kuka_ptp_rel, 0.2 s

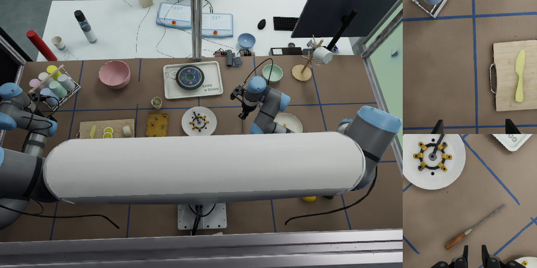R joints 43 -64 119 -109 117 9, 426 -252 217, 0 -1 -100, 75 -66 1, 23. L joints -87 -80 -104 -80 -135 4, 390 809 215, -13 2 -99, -4 -100 -2, 88. Camera -165 23 1438, 37 -2 -93, -4 -100 1

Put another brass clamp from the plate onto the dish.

R: PTP_REL {A1 0.47, A2 -4.00, A3 -1.54, A4 5.35, A5 0.27, A6 4.45}
R: GRIP(23.3)
